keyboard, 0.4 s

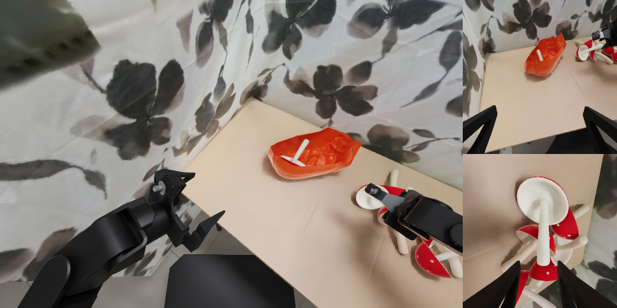R 468 552 148, 40 86 32, 56 -51 66, 41. L -45 400 137, 71 42 57, 63 0 -78, 99. Base. Camera 688, 2 86 50, 100 -2 0

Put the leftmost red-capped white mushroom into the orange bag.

R> d18 f21 w8 l1
